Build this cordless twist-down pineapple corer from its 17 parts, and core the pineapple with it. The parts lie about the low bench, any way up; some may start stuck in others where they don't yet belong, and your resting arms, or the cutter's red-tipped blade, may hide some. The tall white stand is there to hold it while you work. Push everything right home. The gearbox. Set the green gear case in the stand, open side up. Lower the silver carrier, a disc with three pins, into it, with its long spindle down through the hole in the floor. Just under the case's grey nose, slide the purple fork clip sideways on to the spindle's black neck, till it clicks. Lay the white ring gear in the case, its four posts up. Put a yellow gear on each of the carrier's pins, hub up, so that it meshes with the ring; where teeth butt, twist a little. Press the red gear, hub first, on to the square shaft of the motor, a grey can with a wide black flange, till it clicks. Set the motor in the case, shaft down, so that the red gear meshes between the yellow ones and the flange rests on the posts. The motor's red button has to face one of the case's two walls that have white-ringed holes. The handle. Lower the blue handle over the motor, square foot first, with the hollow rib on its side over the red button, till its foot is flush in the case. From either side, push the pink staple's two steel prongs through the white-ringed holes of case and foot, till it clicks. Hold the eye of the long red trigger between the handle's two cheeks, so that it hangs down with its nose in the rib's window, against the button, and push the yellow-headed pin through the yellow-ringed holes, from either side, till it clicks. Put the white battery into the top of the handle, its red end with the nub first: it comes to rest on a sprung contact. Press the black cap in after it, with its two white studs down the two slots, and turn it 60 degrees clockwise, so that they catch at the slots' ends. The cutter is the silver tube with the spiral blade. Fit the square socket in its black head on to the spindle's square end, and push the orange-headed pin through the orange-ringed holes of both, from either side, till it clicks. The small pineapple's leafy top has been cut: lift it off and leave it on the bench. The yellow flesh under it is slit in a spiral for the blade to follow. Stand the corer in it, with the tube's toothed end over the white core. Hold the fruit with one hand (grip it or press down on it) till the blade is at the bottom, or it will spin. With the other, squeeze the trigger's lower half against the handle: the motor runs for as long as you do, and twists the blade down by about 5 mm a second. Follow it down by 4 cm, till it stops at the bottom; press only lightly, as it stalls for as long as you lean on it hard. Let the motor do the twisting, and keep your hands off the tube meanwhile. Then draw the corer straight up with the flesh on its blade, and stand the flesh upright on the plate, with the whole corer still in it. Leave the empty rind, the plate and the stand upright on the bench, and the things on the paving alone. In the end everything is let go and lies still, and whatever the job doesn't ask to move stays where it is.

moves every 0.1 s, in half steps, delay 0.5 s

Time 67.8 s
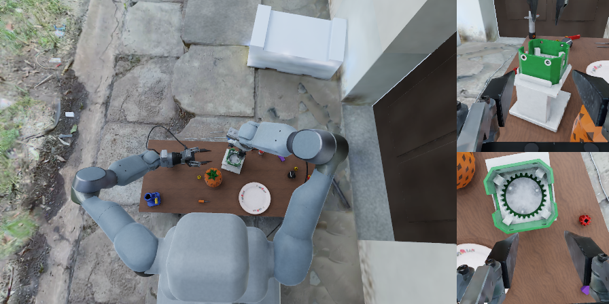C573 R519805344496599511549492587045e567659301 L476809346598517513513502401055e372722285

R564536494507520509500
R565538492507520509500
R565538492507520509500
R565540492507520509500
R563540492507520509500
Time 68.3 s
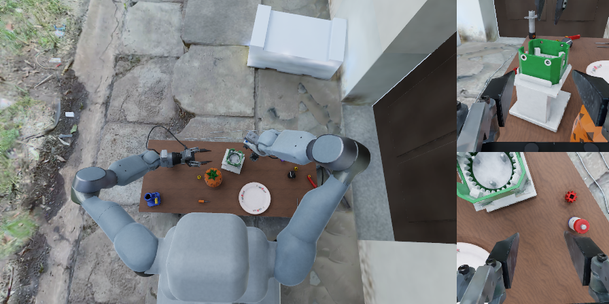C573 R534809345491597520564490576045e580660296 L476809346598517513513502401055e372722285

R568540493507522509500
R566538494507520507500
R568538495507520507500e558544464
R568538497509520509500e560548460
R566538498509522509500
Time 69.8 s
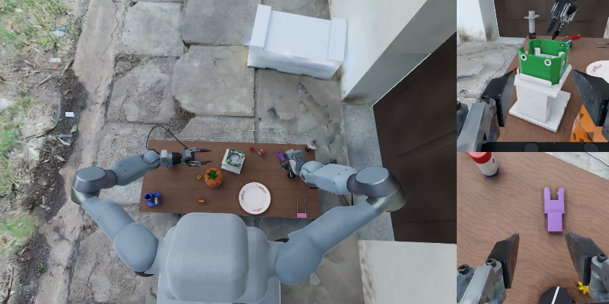C573 R575831344485588545592496538045e614683277 L476809346598517513513502401055e372722285

R516510500502504502500
R510506501
R506504499
hold
hold
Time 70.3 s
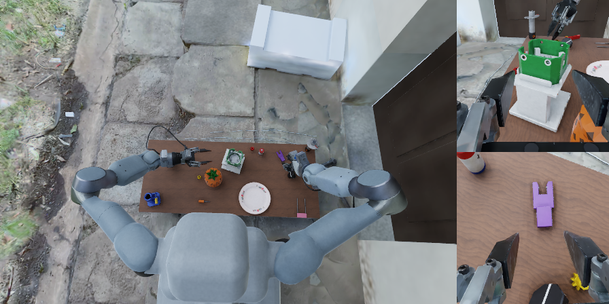C573 R578833344485587547594497535045e615685275 L476809346598517513513502401055e372722285

hold
R499512506
R495522511
R492530515
R492532517
R492530515
R494522513
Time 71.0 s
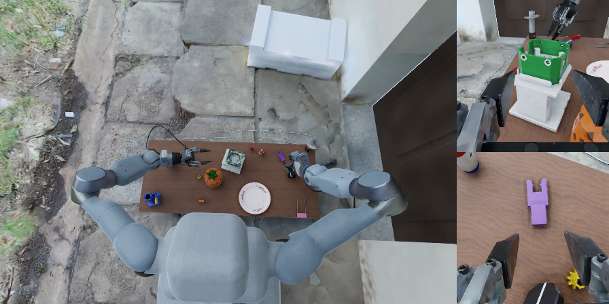C573 R579835344485587548594497533045e615687275 L476809346598517513513502401055e372722285

R495518511
R495516509
R495514509
R495514509
R497510506e500514502
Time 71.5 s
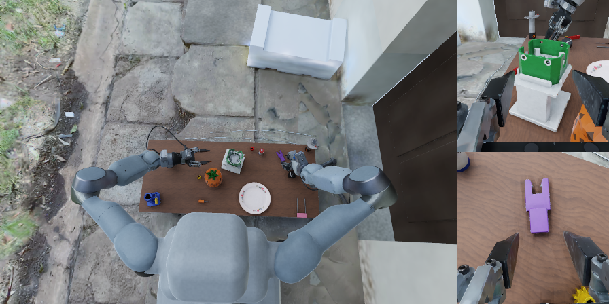C573 R578841348485587548594497533045e613692280 L476809346598517513513502401055e372722285

R497510504500498500463e502514500
R499512506500498500463
R499508504500500500474
R498504500500500500490
R500504496498500500490
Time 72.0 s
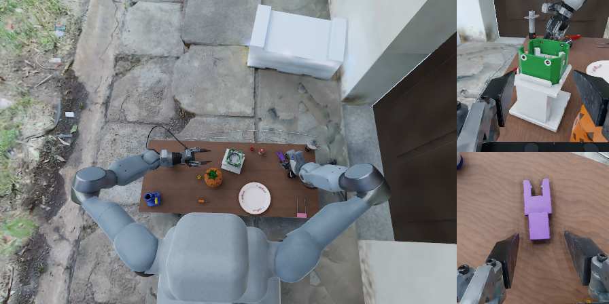C573 R577844349485587548594497534045e611695283 L476809346598517513513502401055e372722285

R500504496498500500490
R500504496
R500504496
R500504496
R500504496
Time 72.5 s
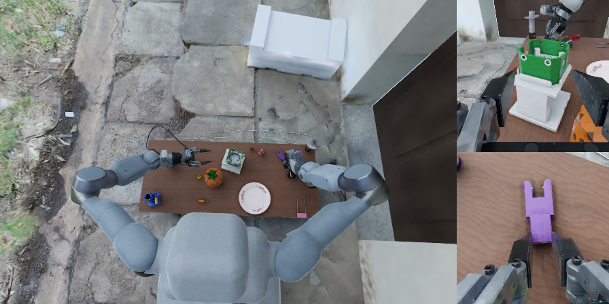C573 R577845351485586548594498534019e611696283 L476809346598517513513502401055e372722285

R500504496
R500504496
R500504496
R500504496
R500504496
R500504496
R500504496
R500492496
R500482496
R498458498
R496438502502496500490
R476436499502486500490
R457444493502478500490
R442454485502472500490e508474483
R435462484500468500490e504482487
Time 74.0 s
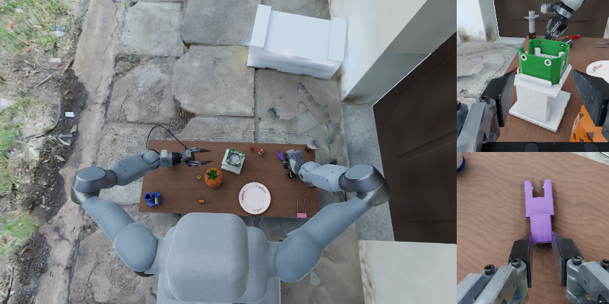C573 R576842349485587547594498534019e612694281 L476809346598517513513502401055e372722285

R452472490500480502490
R451474494502478502490
R440474485502468502490
R452480490502476502490
R453490492502478500490
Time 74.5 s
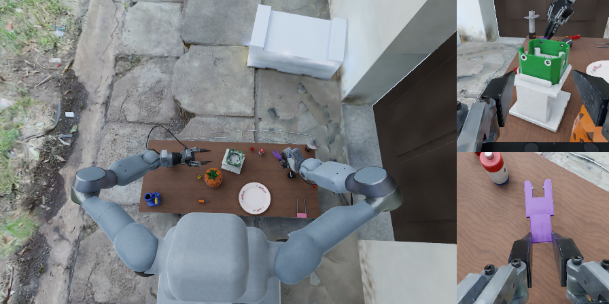C573 R568831347478587544587497550019e614686278 L476809346598517513513502401055e372722285

R439496483500468500490
R452496488500476502490
R456506489500478500490e490512515
R450514486502474500490e485518524
R452512490500478502490
